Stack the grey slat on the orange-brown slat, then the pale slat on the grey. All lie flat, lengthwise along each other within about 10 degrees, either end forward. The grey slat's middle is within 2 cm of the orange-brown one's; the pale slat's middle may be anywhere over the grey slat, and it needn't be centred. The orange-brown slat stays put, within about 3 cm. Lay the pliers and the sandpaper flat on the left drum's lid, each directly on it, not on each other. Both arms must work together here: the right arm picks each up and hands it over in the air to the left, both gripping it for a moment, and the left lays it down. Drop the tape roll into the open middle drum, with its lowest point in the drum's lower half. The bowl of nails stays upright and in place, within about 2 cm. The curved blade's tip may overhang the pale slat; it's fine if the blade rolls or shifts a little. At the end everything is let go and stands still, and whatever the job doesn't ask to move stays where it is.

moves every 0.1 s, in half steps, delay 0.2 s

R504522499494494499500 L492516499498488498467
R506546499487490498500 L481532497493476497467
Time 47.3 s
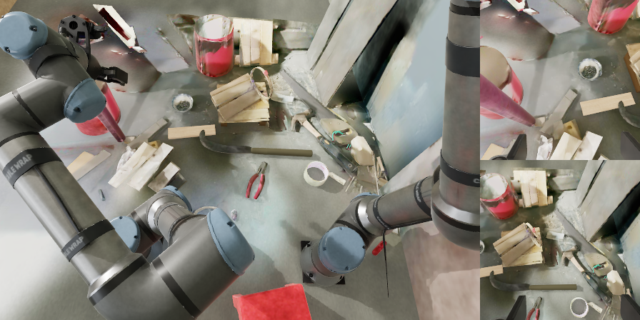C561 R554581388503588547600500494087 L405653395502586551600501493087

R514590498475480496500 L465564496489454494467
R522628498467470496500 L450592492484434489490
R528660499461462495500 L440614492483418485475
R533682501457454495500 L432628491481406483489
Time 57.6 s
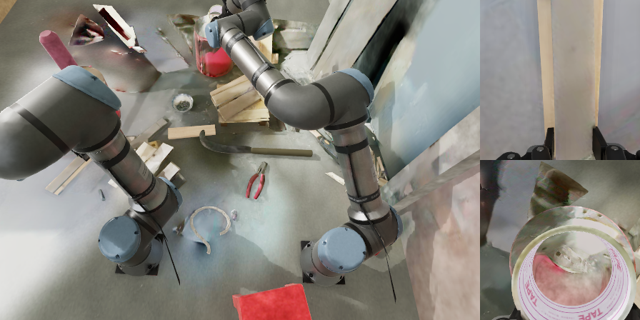C561 R476692517465580549581499559084 L342755392501600502414500552038

R482574527505508503490
R488570514
R493564505
R496554501
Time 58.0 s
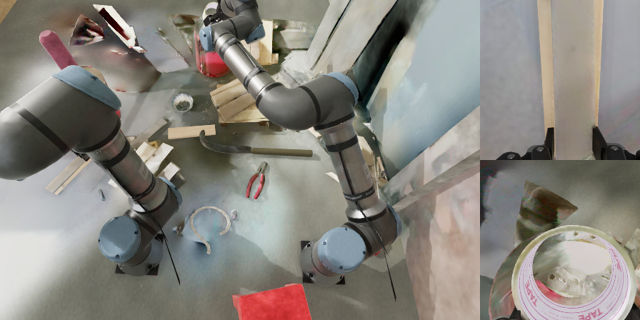C561 R473698523465577554584500554084 L342755392501600502414500551038

R496542499
R498530498
R497520496
R497512496
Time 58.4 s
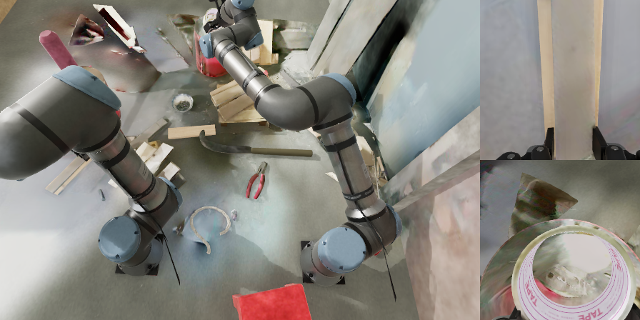C561 R472704524466577554584500554084 L342755392501600502414500551038

R497508496
R496506499
R496504499
R496502499
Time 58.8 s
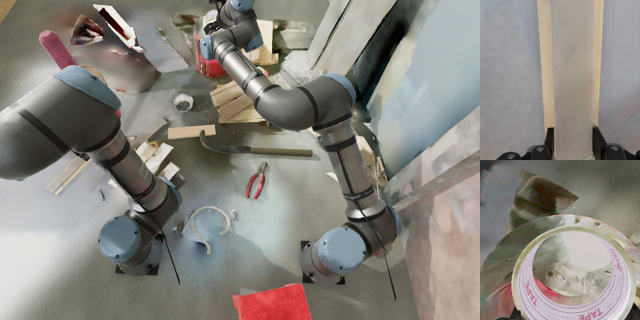C561 R473705524466577554584500554084 L342755392501600502414500551038

R498502498
hold
hold
hold
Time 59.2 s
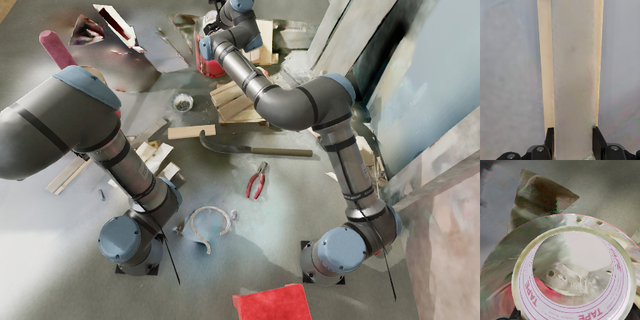C561 R472705524466577554584500554084 L342755392501600502414500551038

hold
R500500500500500500514 L500500500500500500514
L500500500500500500514
R500498500 L500486500500500500514
L500472500500500500514
R502486498 L500446500500500498514
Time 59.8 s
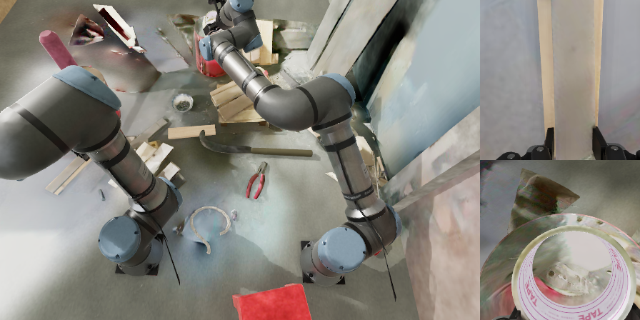C561 R472705524466577554584500554084 L342755392501600502414500551038

R504472497 L500424500
R505442493 L526422500502506500500
R507412491 L552428497504510501500
R509402484500498502500 L603438497507518503500
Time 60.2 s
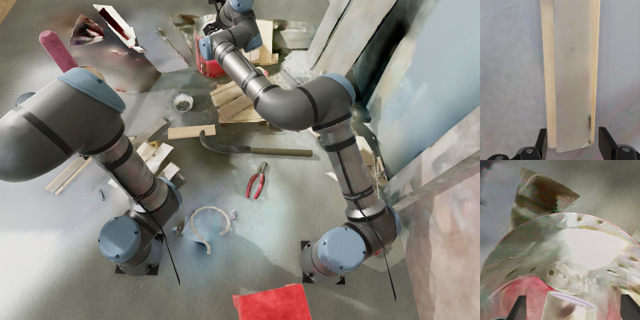C561 R472704523466577554584500554087 L343748392502600502414501552052

R510400478500496500500 L645448493509526505500
R518430452498482498500 L681458493511532502500
R528460426495468497500 L704462496513536502500
R540498392493452493500 L714468506511540502500
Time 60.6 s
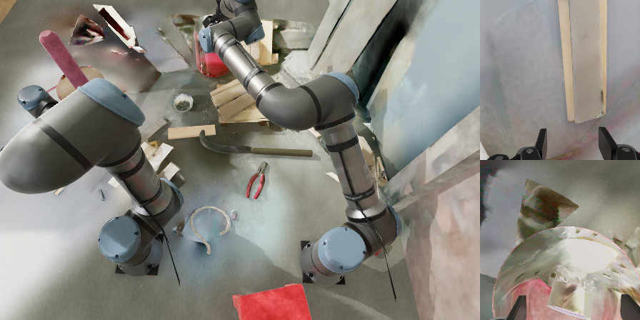C561 R473694521465577553584500555087 L355740392500600505419497558052

R550528364490438491500 L718470517508542501500
R555546345488428490500 L716474538504546499500
R558558332488422488500 L712474555502548498500
R561564325489420486500 L705480574495552497500
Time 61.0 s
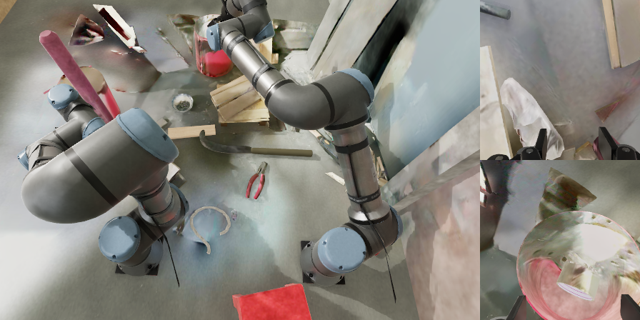C561 R477694508458580542570500571087 L380736394501600510430493571052

R563566323491418485500 L700482590493554497500
R563568321493418483500 L694488601491554497500
R563568321493418483500 L692498605490556500500
R563568321495418483500 L690514605488556502500
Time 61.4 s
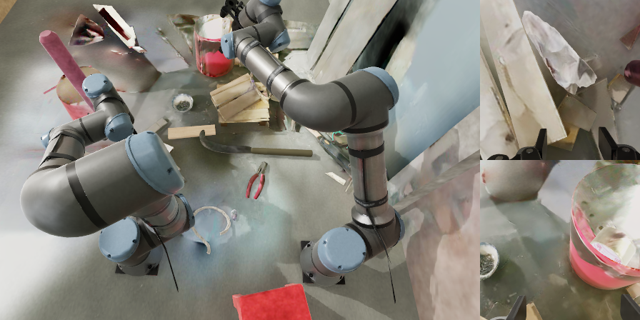C561 R485702487452585523543500590087 L405733403504600508447496584052

R565568321495418483500 L690528605489556506500
R565570321497418482500 L685548598491556508500
R565570321499418482500 L680562593493554509500
R565570321501416482500 L647572574495544509500
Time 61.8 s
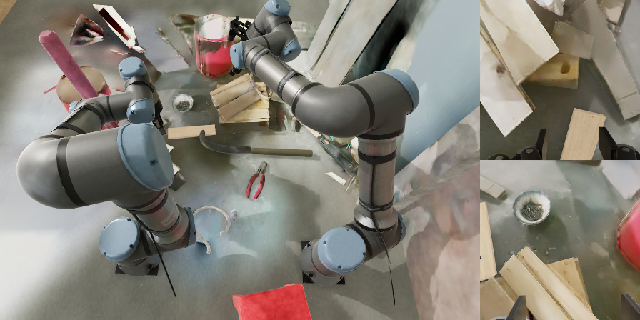C561 R492711465454589504509500600087 L428735416504600502468499595052

R564570319503416483500 L617578557497534509500
R565570321505416483500 L575576536499522506500
R567572320505416483500 L546572521501514504500
R567572320507416483500 L524554512500508502500
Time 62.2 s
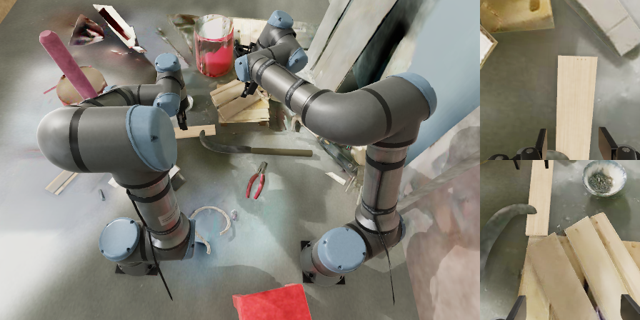C561 R500720444462592490475500597087 L445744424501600500485500599052

R566572318509414484500 L511536506
R566572318511414484500 L504522501
R567572320512414486500 L502514498
R565572323514414487500 L501510496
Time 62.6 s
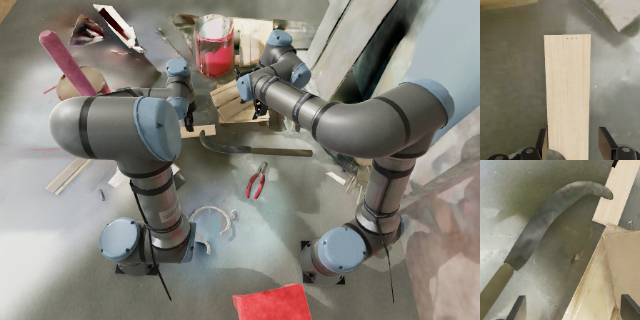C561 R508728422474595482443500582087 L447749426500600501488499599052

R565572323514416487500 L499508496
R561568335514422489500 L499504496
R557562348515428491500
R546550378513440494500
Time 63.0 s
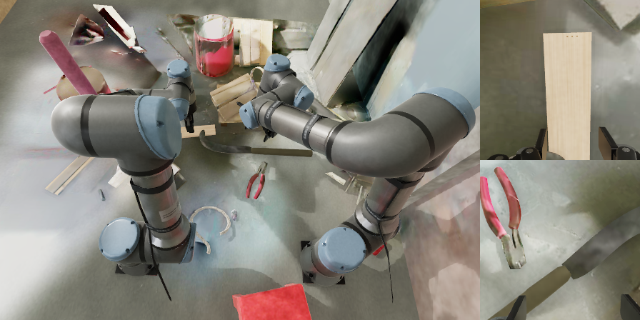C561 R515737400486597480418500557087 L448750426500600500489500599052

R536540404511452496500
R526526437508468497500
R516516461504480499500
R509508480502490500500
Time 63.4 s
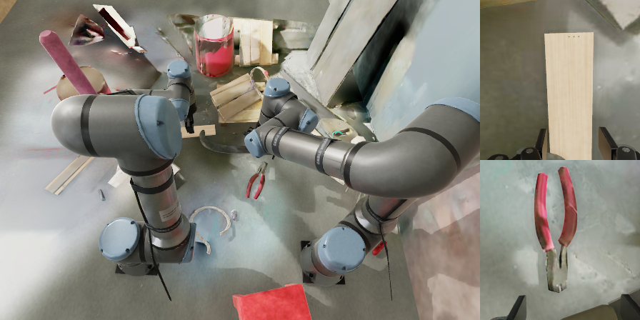C561 R521743386494598483407500536087 L448751426500600500489500599052

R503504491
R501502496
hold
hold
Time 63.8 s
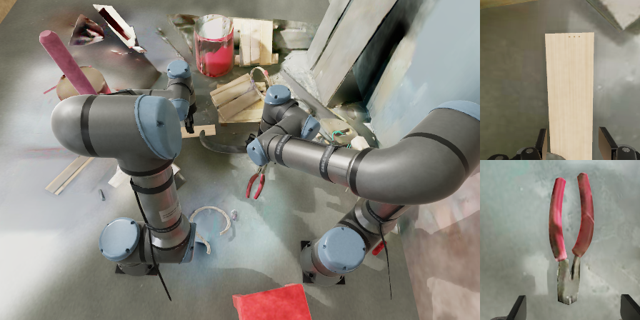C561 R522744384495598483405500532087 L448750425500600500489500599052

hold
hold
hold
R500520500500500500460 L500516500500500500512
R500540498500502500460 L498532498500498500512
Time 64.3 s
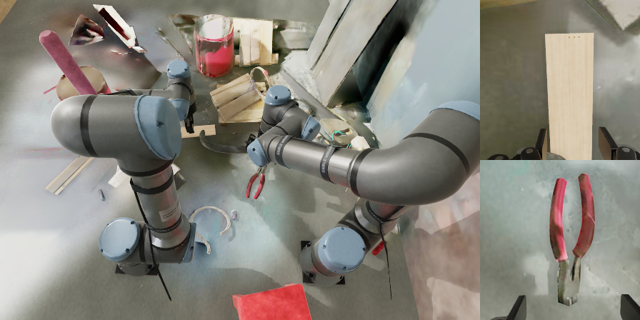C561 R522744383494598483405500532087 L447750425500600500489500599052

R499556496500502500460 L498542498500498500512
R499566494 L499550496500498500512
R499560492500502500467 L499544496500500500506
R499554492500500498483 L499538496
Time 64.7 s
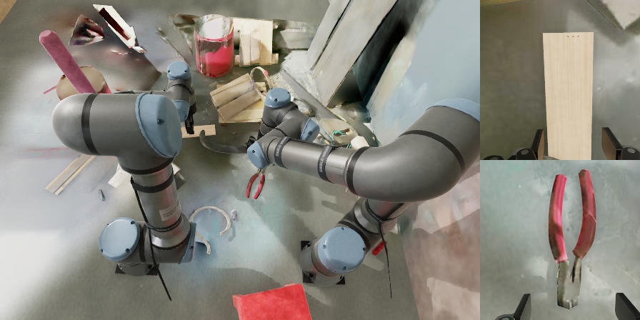C561 R522749383494599484405500532064 L447753426500600500488500599064

R499542492 L499528496
R499534494 L499520496
R501524496 L501512496
R502516498 L501508496
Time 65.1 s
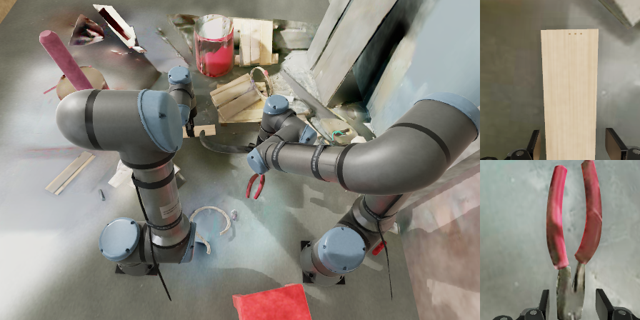C561 R521755382495599484405500532047 L447757426500600501488499599064

R502508498 L501506496
R500506500
R500504500
hold
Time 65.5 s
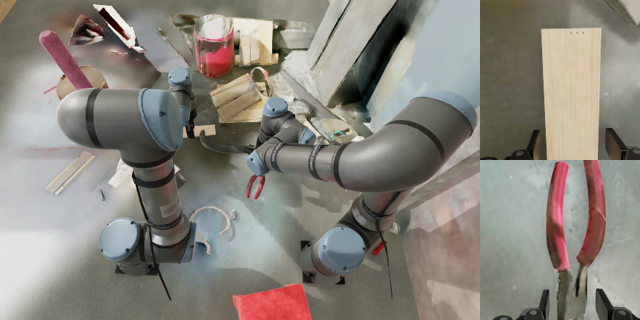C561 R521756382495599484405500532047 L447758425500600500488500599064

hold
hold
hold
hold
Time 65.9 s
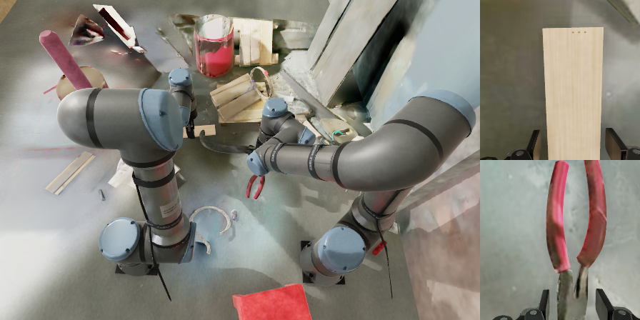C561 R521757382495599484405501532047 L447758425500600500488500599064

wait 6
R500496500500500502460 L498496502500500500460
R500494500500500502460 L498496502500500500460
R500494500500500502460 L500496502500500500460
L500496502
R502498498500502500460 L499498504500500500460
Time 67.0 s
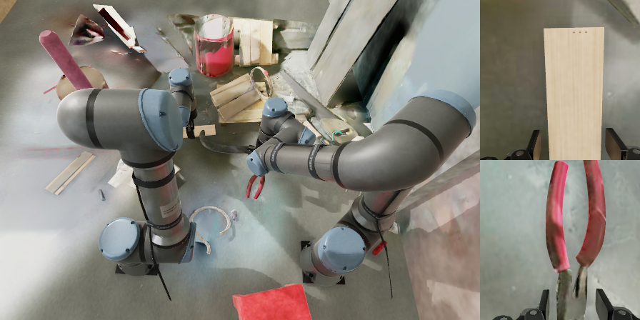C561 R521756382495599484405500532039 L447758425500600500488500599056

R502500498500502500468 L499498504500500500460
R502500498500502500468 L501498504500500500460
R502502498500500500468 L500500502500500500460
L500500502
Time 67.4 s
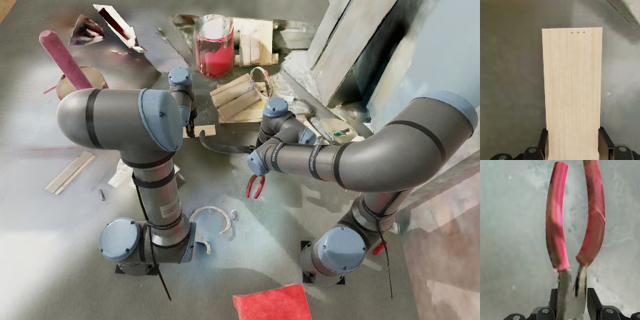C561 R521756382494599484405500532032 L447758425500600500488500599048

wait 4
L499500504500494500490
L498500513500488500490
L497498519500482500490
L496498525500478500490
L495496531500478500490
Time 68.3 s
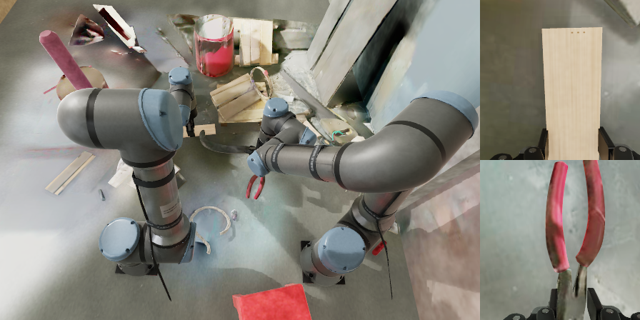C561 R521756382494599484405500532032 L447758426500600500485500599048

L494494536500480500490
R500486500 L495472531500484500490
R500472500 L496452527500490500490
R500446502 L488432512500492500490
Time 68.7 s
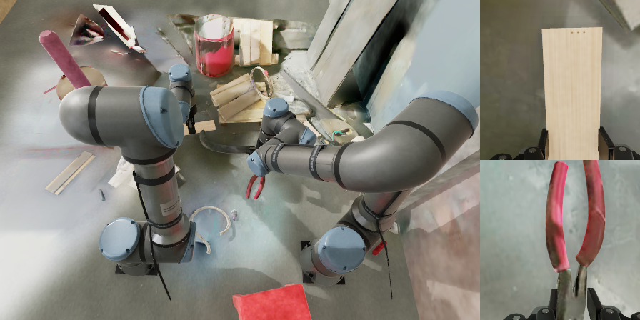C561 R521756382494599484405500532032 L447757430500600500477500597048

R498422502 L478418500500494500490
R487410504500504500490 L442410471500490500490
R475406506500508500490 L410406448498484500490
R437398513498520502490 L375406422498480500490
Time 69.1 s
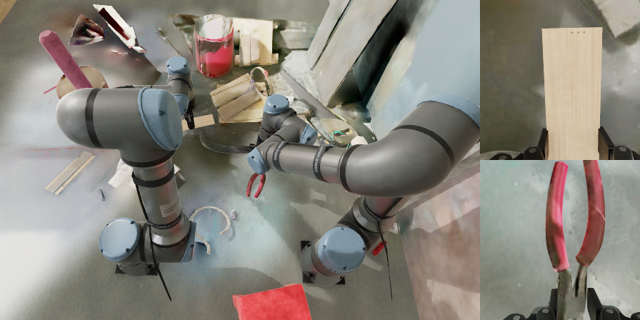C561 R521750382495599484405500532031 L445749431500600500473500596048

R404392518499530504490 L351414398496474501490
R370386524499540504490 L336426384498472502490
R351380530497548507490 L328438373500468502490
R337378532497552507490 L325456366502466502490
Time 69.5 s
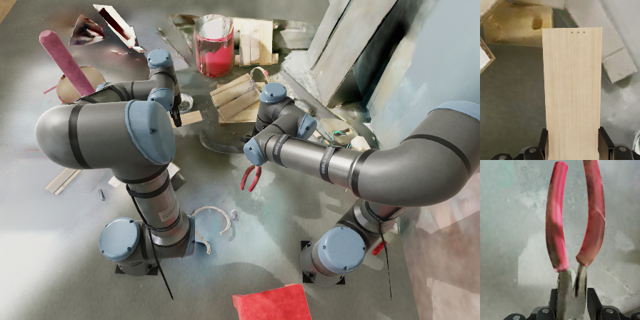C561 R514738384493598484409500540031 L429738422500600499465501594048

R331376533497554507490 L324470360502464502490
R327376534499554506490 L322486358502462502490
R327376532499554506490 L322496358502462502490
R327376532499554508490 L317508365502460502490
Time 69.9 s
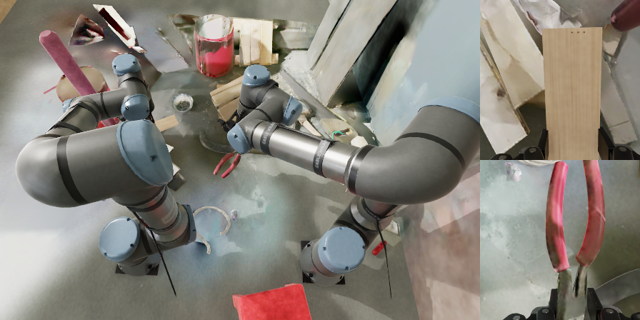C561 R494723388487598485419498559031 L408732407499600500452500588048

R327376532499554508490 L314516372502460502490
R325376532499554508490 L308526385500460500490
R325376534501554508490 L304532396500460500490
R327376534501554506490 L298536411498458498490
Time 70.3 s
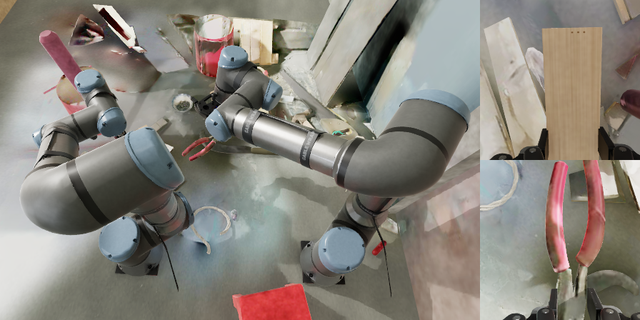C561 R473709392481598489435496576031 L385733392498600501438498578048

R329378533501554506490 L294538422498456498490
R343386531501550506490 L290540434498456498490
R354396527501546506490 L286534447500454498490
R384416522501538506490 L308536460500460498490
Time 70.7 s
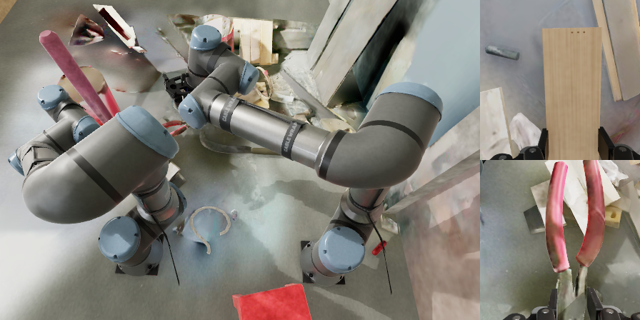C561 R453694397477597494454494588031 L361737382499600500425500566048

R408434518501530504490 L334540469502466498490
R439456510501520504490 L385552479502476500490
R463472506500512502490 L427564488502486500490
R478484504500506502490 L460562493500492500490
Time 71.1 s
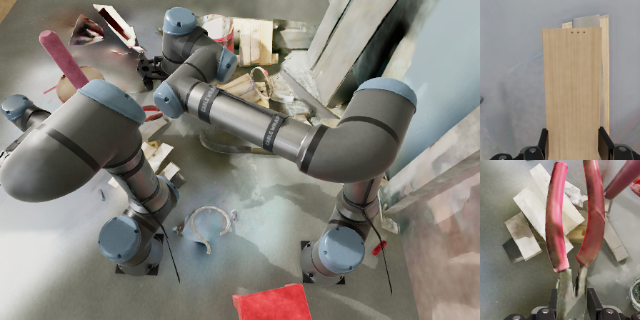C561 R439684399474597498468493594031 L338742377500600500415500553048

R490492502 L481558497
R494496501 L493548497
R498498498 L501540496
R498498498 L504528497
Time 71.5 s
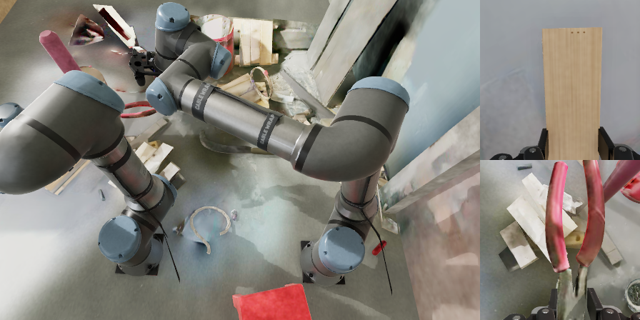C561 R437683400473596499470493595031 L333749377500600500414500551048

L504518497
L504510497
L504506497
L506504497
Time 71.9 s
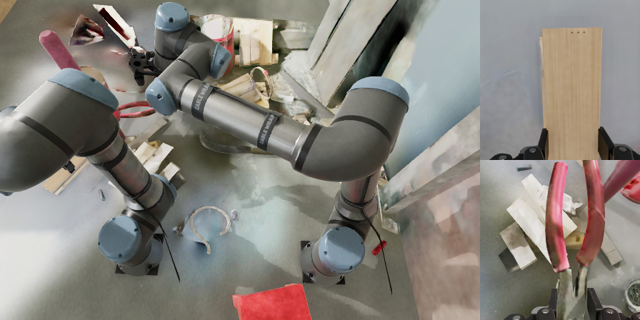C561 R436683400473596499471493595031 L333751377500600500414500550048

L504504497
L504502497
hold
hold
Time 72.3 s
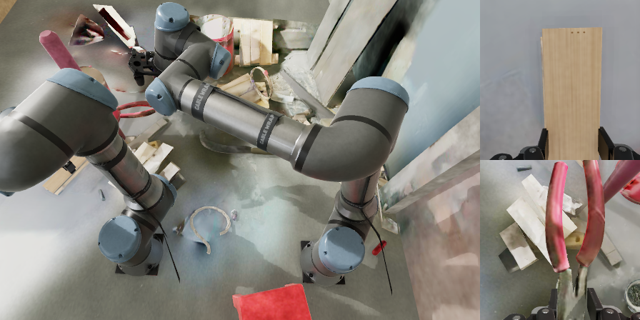C561 R436683400473596499471493595031 L333752376500600500414500550048

hold
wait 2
L498498500502500500514
L498498500502500500514
L500486500500500500514
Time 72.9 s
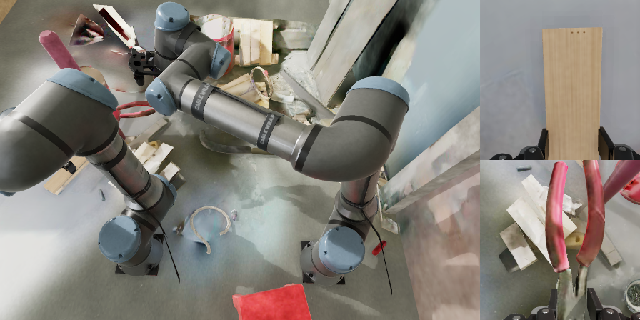C561 R436682400473596499471492595031 L333752376500600500414500550048

L500474500500500500514
L500448500500500500514
L498426502
L514410508498504502500
